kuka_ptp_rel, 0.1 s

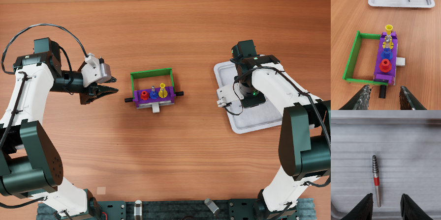R joints 9 109 70 -49 15 -94, 348 -241 46, 9 -25 -96, 98 21 4, 26. L joints 10 103 76 -63 55 90, 345 176 164, 16 -80 -58, -98 -19 -1, 27. Camera 17 19 892, 33 1 -95, -2 -100 -2

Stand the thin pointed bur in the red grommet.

R: PTP_REL {A1 -0.14, A2 0.38, A3 -0.16, A4 0.58, A5 0.02, A6 -0.14}
R: GRIP(26.2)
L: GRIP(26.9)
